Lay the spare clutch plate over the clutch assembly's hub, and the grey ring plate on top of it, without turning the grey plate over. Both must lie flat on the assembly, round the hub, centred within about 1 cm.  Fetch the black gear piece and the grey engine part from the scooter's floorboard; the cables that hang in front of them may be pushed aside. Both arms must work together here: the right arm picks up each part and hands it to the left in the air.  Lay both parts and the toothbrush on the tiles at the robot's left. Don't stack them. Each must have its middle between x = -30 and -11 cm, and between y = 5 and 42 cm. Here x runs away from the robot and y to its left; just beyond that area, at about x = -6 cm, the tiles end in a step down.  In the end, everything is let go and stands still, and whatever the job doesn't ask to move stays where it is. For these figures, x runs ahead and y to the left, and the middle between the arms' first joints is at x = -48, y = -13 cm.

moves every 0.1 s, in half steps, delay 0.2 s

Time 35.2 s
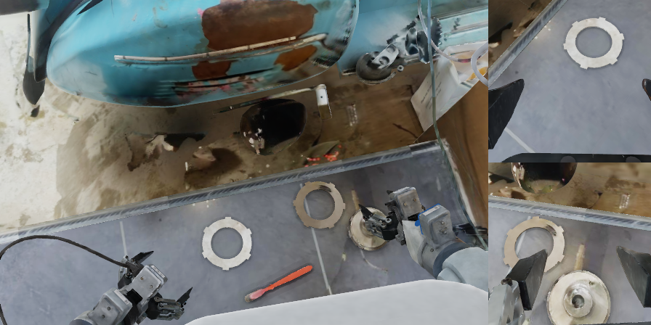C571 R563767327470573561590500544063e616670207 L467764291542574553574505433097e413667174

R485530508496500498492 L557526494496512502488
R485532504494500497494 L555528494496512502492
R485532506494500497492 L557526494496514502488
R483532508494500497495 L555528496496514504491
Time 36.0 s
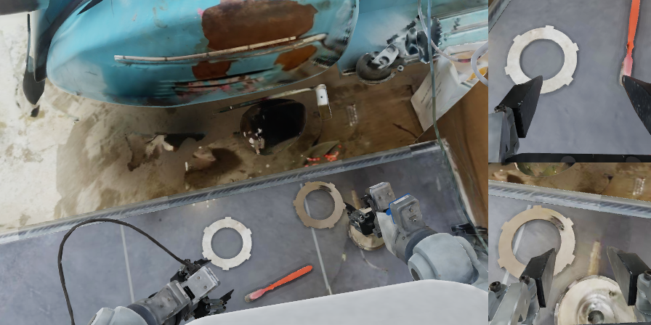C571 R556779330473579555590500545047e610679214 L488774289548578540561503421068e418678184

R485530506494500497492 L555528494496514502487
R487532507494500497494 L553528494496514504491
R490520503 L549524495496512502488
R498508500 L543520495496510502492
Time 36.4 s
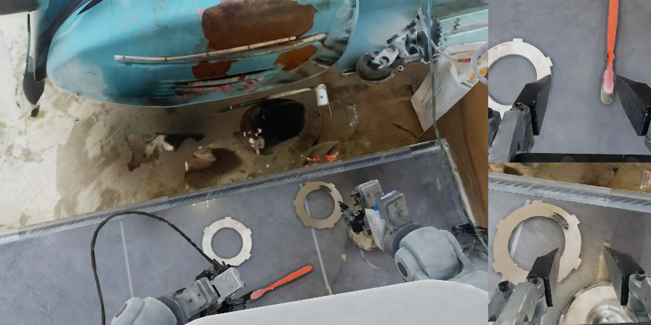C571 R553785331474581553590500545039e608682219 L499780287550580534554502416053e421683190

L531520495498508502495
L520510498
Re513494509 L517510496498504502492
Re515494512 L518510498498504502492
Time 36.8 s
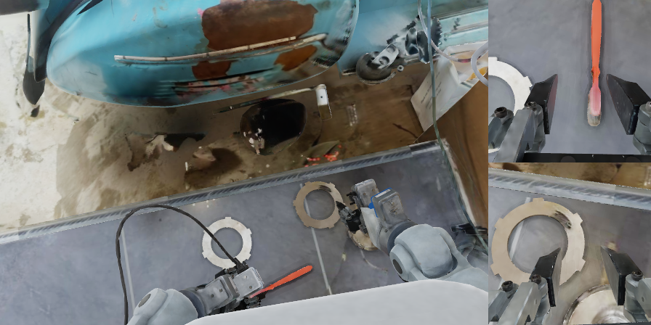C571 R552787332474582552589500545037e607683220 L507784287551581529548501412044e425687195

L520508498500504500495e520510504
L514508498e518508500
L512508497498502500500
L512508497
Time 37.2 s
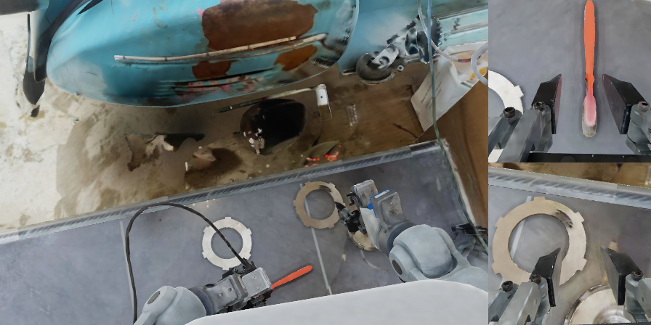C571 R552787331474582552589500545037e609682222 L510785286551581527546501411036e427688196

L512508499500504502500
L512506497
Re511496509 L506502499
Re511496509
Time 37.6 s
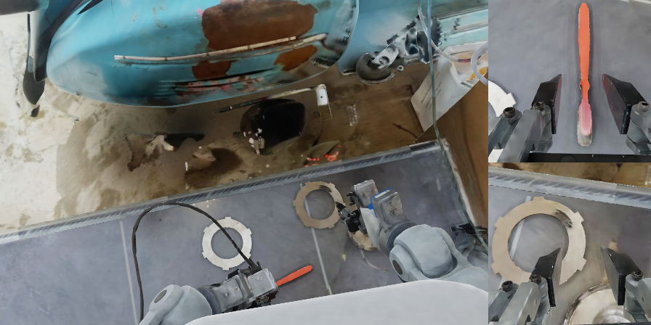C571 R552787331474582552589500545037e609682222 L513786286551582526544501410036e429689197

hold
hold
hold
hold
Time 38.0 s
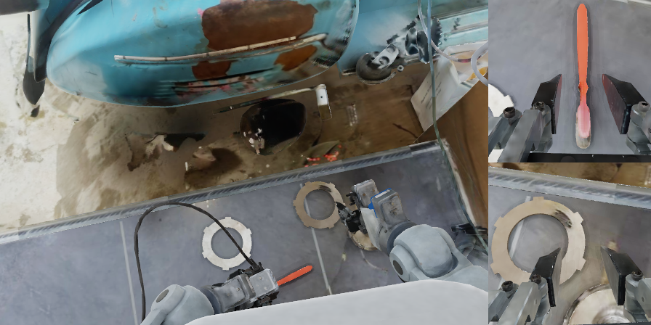C571 R552787331474582552589500545037e610682223 L513787286551582526544501410036e429689197

R495512506 L508510501
R489522511 L516522502
R486528515 L518528504
R486530515 L515528506
R493524513 L511522505
R493520509 L510518503
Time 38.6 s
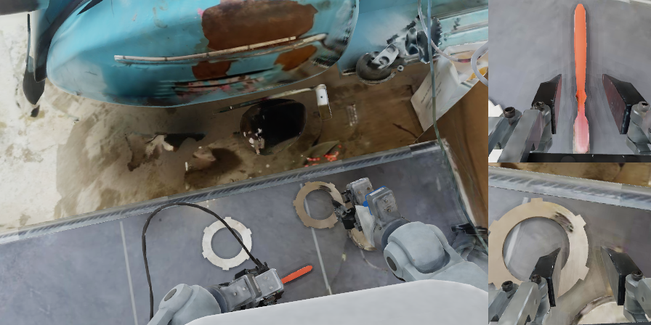C571 R550791334475582552590500545037e608684226 L516790287551582526544501410036e432691199

R495510506500498500463 L504510502500500500463
R498506498498498500463e505498509 L500504502500500500463
R503506494498500498475 L500502502500500500475
R505506494498500498481 L500500500500500500491
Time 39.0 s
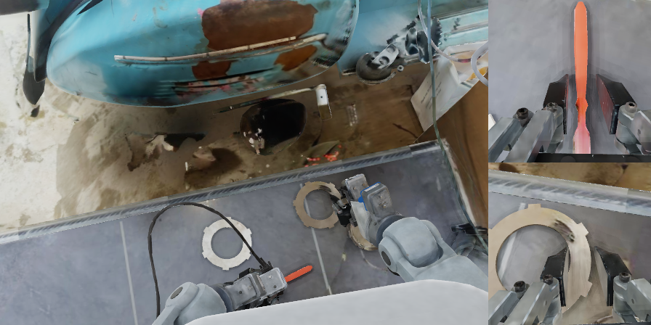C571 R549793336474581552589500545022e606685228 L518793287551582526544501410017e434692200

R503506494498500500481 L500500498500500500491
R503506494498500500481 L500500498500500500491
R503506494
R503506494
R503482494 L498478498
R503458494 L500454498
R500462500 L502462502
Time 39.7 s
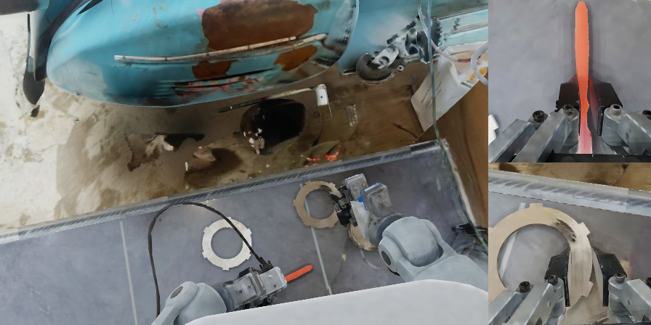C571 R549793336474582551589500545020e606685229 L517793287551582526544501410009e434692200

R495480506 L504482504
hold
hold
hold
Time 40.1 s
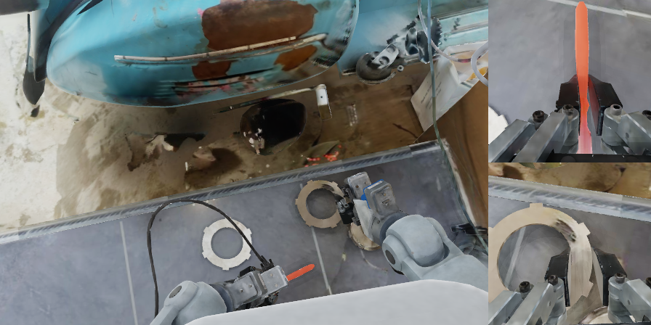C571 R549788335474582551589500545020e609683227 L518787287551582526544501410009e431691199

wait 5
R515488494 L476498497
R528476485 L454494493500504500491
R538478480500504500490 L442492494
R539486478500506500490 L446488496
R545494477502506500490 L449488492500502498491
R547498477502506500490e528472481 L447490492500504498491
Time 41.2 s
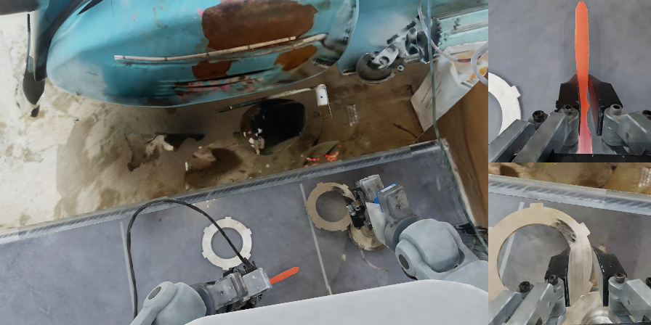C571 R555785332475582551590500543020e613680224 L508786286551582525542501409009e426688198

R547500473500508500490e528472485 L446490494
R547500475500506498490 L446490494500502500491
R545500475500506500490 L449492492500504500491
R549500475500508500490 L447492492
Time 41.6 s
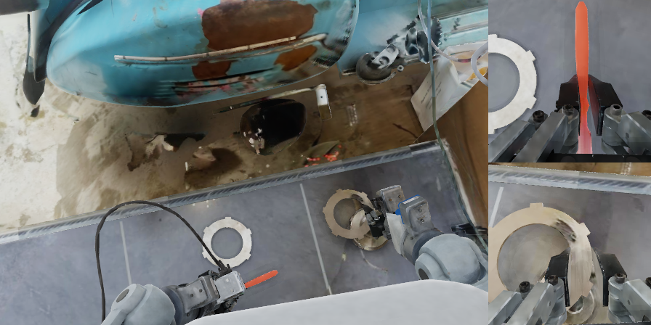C571 R565784328478582553592500539020e617674219 L497785284552582523540500409009e418683196

R549500475500508500490 L447494492500502500491
R547500475500506500490 L449496492500504500491
R528500485 L446496494
R509500495 L445498492500502500491
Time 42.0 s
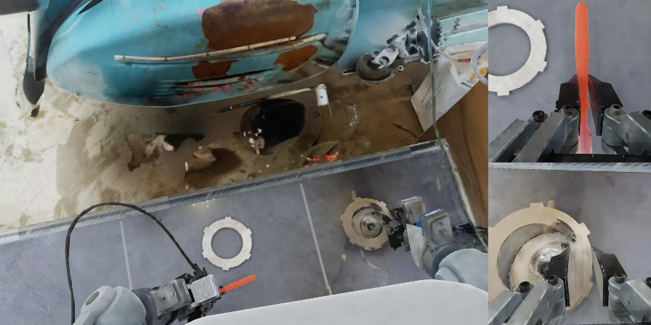C571 R575784323481582554594500534020e620670215 L486783282552582522538500408009e411679194

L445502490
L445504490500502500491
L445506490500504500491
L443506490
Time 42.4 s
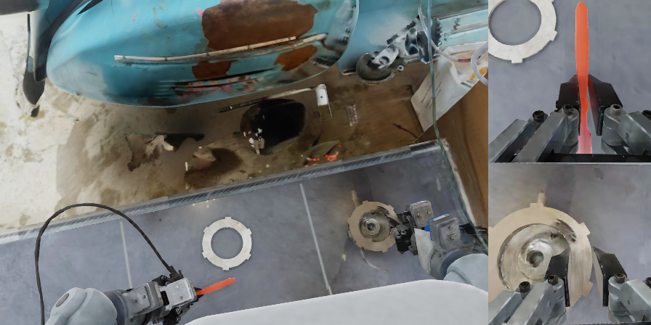C571 R577784321481582554594500533020e621669214 L475783281553582521536501407009e405674194

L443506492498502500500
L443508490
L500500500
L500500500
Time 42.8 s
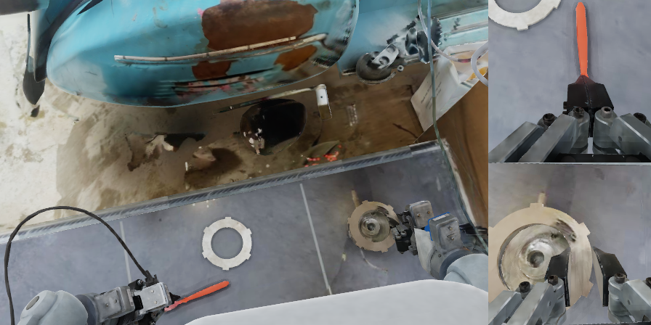C571 R577784321481582554594500533020e621669214 L464784279554582520534500406000e401670194

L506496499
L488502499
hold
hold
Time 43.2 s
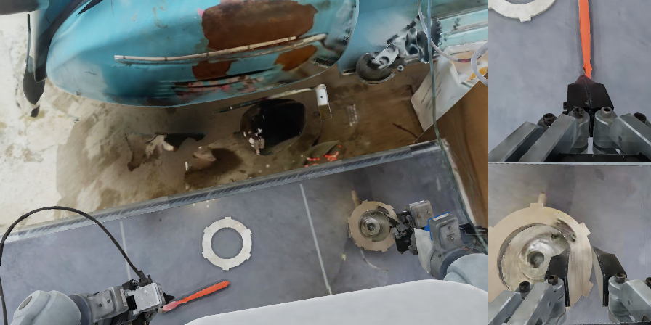C571 R577784321481582555594500533020e621669214 L462784279553582520534500406000e400669194

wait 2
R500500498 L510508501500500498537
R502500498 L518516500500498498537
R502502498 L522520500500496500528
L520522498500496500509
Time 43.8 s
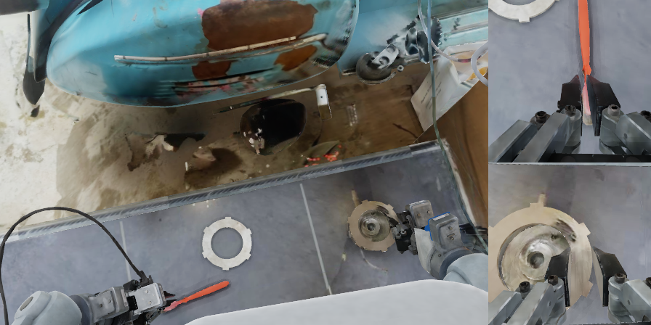C571 R577784321481582555594500533020e621669214 L464784279554582520534500406017e401670194

L520522500
L518522500500498500500
L520522504
L518526504
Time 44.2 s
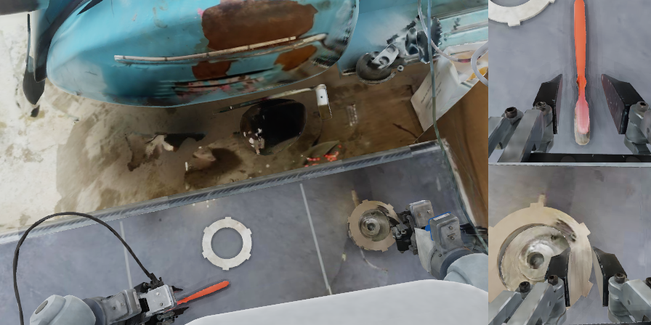C571 R577784322481581555594500533020e621668214 L468788278554582521537500407035e404673194

L513522506
L508518505
L504510504500500502464
L502504502500500502464
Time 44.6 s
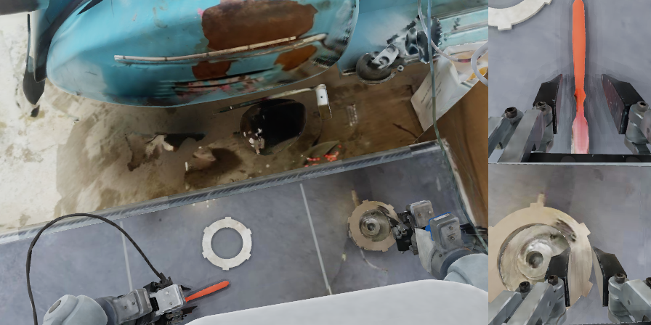C571 R577784321481582555594500533020e621668214 L471793279554582521537500407035e407676195

L498502502502500500476
L500502502502500500491
L498502498500500500491
L498502500500500500491
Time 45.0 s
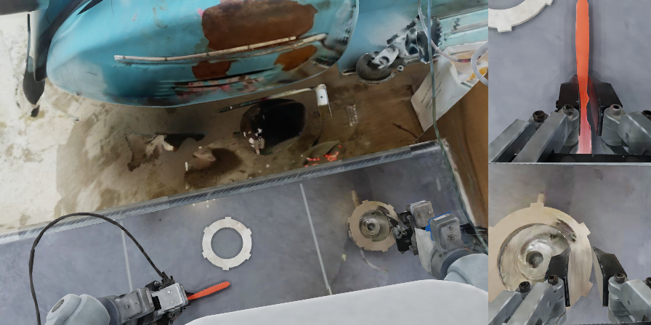C571 R577784321481582555594500533020e621668214 L472793280554581522537501407009e408677195

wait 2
L498492500
L498484500
L500480500
L500482502
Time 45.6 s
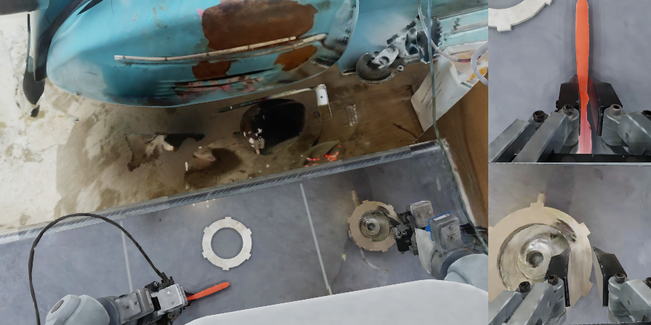C571 R577784321481582555594500533020e621668214 L472793280554582522537501407009e408677195

L500484500
L500484502
L500484500
L500488502
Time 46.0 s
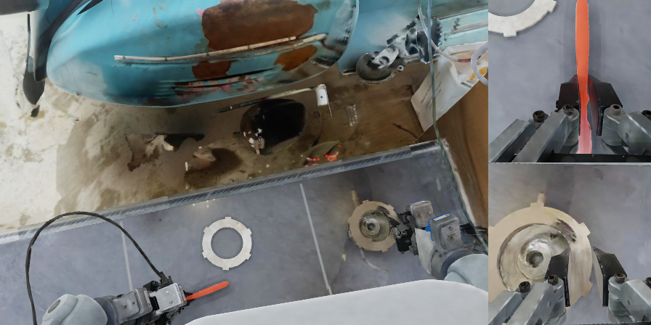C571 R577784321481582555594500533020e621668214 L472789279554582522537501407009e406675194

L500494500
hold
hold
hold
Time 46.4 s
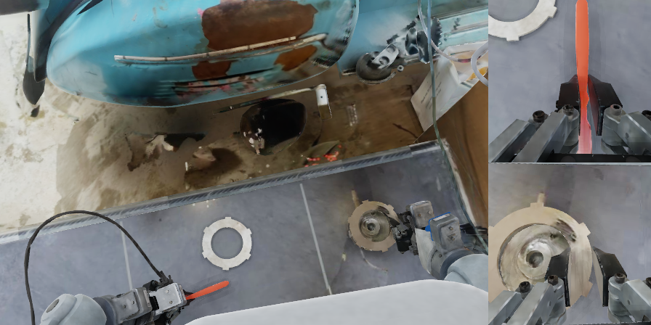C571 R577784321481582555594500533020e621669214 L472788279554581522537501407009e405674194

hold
R496510502 L476492497
R492520501 L454484495500502502491
R492524501 L442482494500504502491
R498522502 L448480494500506500491
R500518502 L447488492
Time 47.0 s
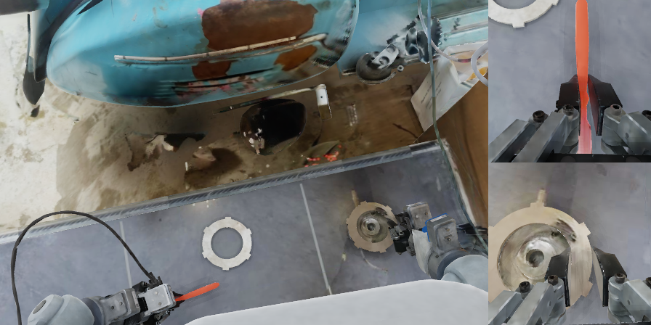C571 R576788321481582555594500533020e620670214 L465785278554582521536500407009e402671193

R500514502 L444492494500504500491
R498506502500502500514 L445502490
R500502502500502500511 L442510494500504502491
R500500502500500500509 L449514490
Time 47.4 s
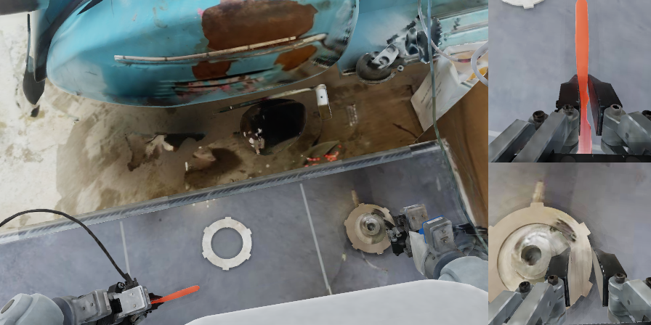C571 R576790321481582555594500533020e619672215 L455783277555582519533500406009e397666193

L454514495500502500491
L462514496
L476510499
L482508500
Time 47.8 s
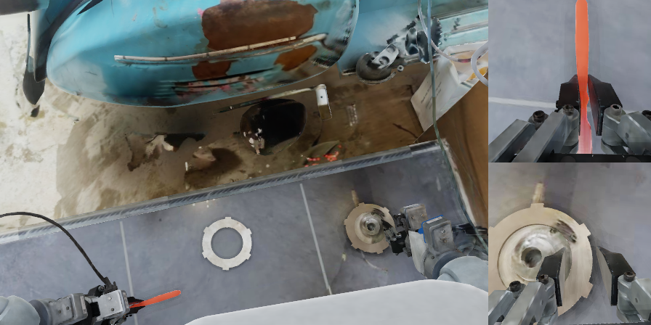C571 R576790321481581555594500533029e619672215 L446785276555582518531500405009e395664194

L482506500500502500491
L480508498
L482506500
L486506498
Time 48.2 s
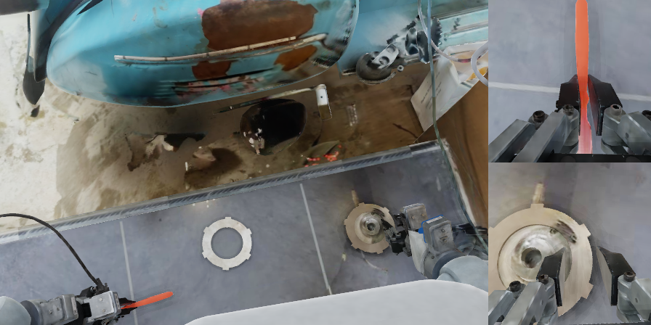C571 R576790322481582555594500533029e619672215 L442786275555582518530500405009e395664195

L486506498500502500491
L486506498
L488504499
L494502499
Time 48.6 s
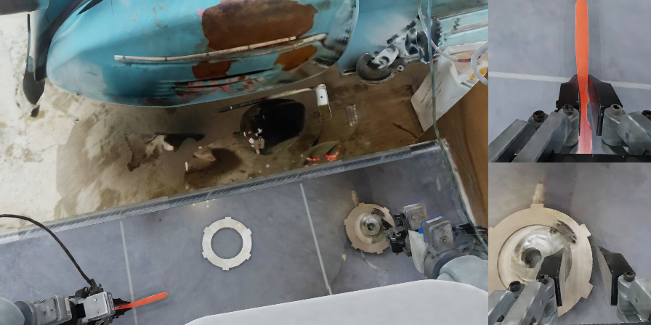C571 R576790322481582555594500533029e619672215 L440787275555582517530500404009e394664196

L500502500
hold
hold
hold
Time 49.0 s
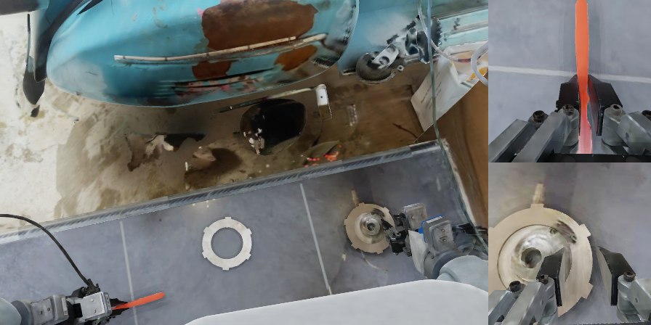C571 R576790322481582555594500533029e619672215 L438788275555582517529500404009e394665196

L502508500
L500516500
L500514498
L498514498
L500514500
L500514500
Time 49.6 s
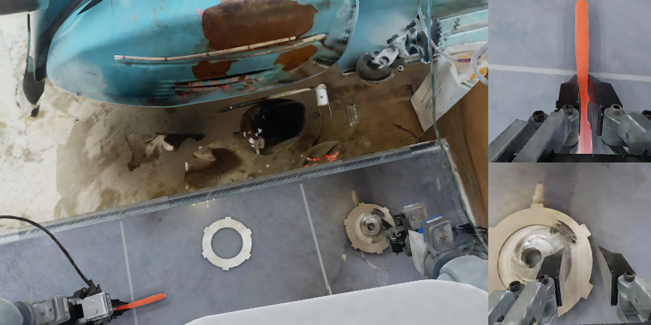C571 R576790322481582555594500533029e619672215 L439790275555582517529500404009e395666197

L500512500
L498510502
L500506500502500500521
L500502500502500500521
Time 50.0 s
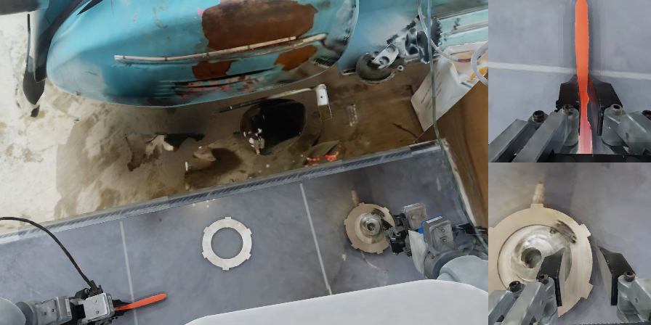C571 R576790322481582555594500533029e619672215 L439793275555582517529500404009e396667198

L500502498500502500517
L500502500500502500505
hold
hold
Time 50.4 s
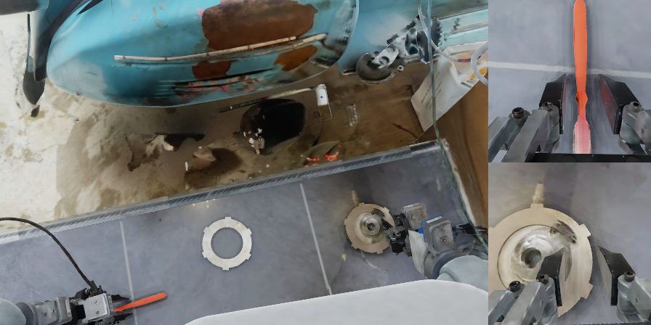C571 R576790322481582555594500533029e619672215 L439793275555582517529501404029e396668198

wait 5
R500478498 L500476498
R500454498 L500454498
R494442513 L503442508500502502500
R491444527504502502500 L510444517502504502500
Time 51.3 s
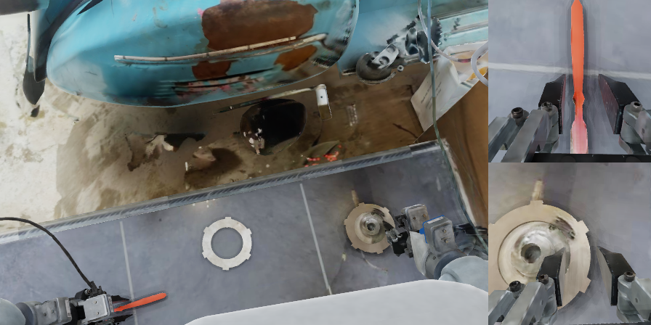C571 R577788320482582554594499533029e619671215 L439791274555582517529500404029e395666197

R491456541506506501500 L523448529504512504509
R492468551508506501500 L525456533503518508509
R489474559510506501500 L532456542505520509512
R493476562508508501500 L532458542505520509508
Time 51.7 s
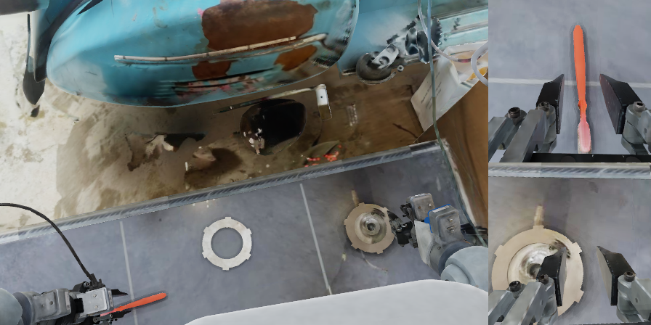C571 R577780325483581556595498531029e621669214 L441781277553584513523501403034e392662197

R493478560508508501506 L532458542505520509511
R493476562510508501506 L530458541505520509508
R493480560508508501506 L532458540503520508511
R493480560508508501500 L534460542503520508508
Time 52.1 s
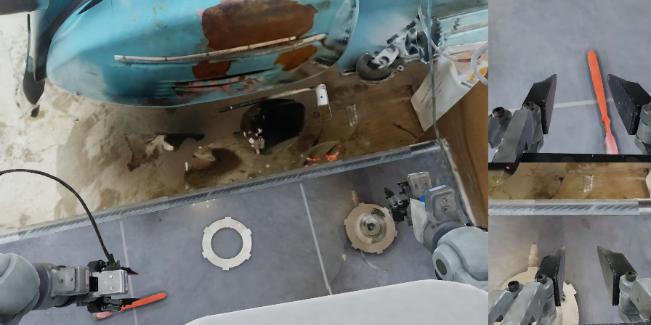C571 R576776337486578561596497526032e618674218 L446774284548587508509504400047e390663203

R493478562508508501500 L533460544505520509511
R495478560508508501500e492516533 L532460542505520509508
R495478560508508501500e494514536 L532458540505520509511
R493480560508506499500 L532458542505520509508
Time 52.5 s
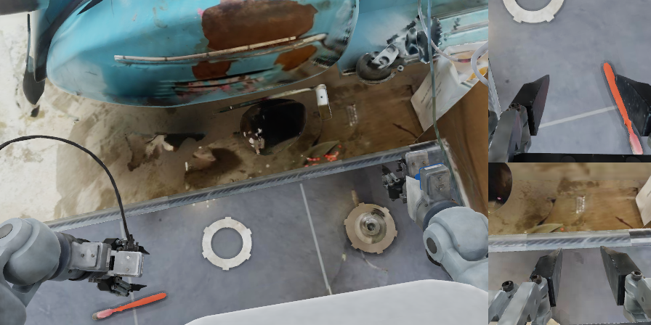C571 R575773348490575565598495520036e614678222 L452767291543590502494506400060e391666211

R491480559508506501505 L534458540505520509511
R492480557508506501505 L534460540503520508508
R496480558508508501505 L532460540503520508511
R494480558508508501500 L530460541505520511508e500498570
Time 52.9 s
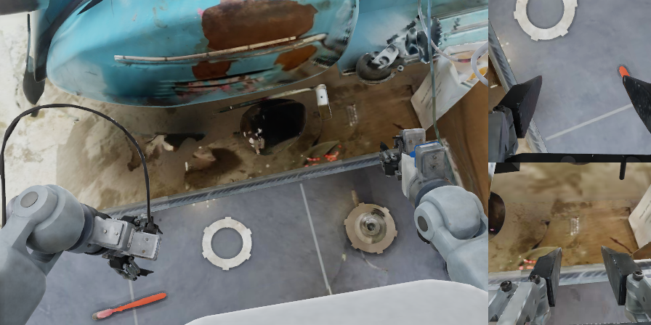C571 R575769360494572569599494516039e612682229 L458760298536593498479507403073e392669221

R494480558508508501500 L530460541505520511511e496490574
R494480558508508501500e485512541 L530460539503520508508
R494482556506506501500e489510541 L519476524504512504505
R496480558506506499500 L505492511e485478527
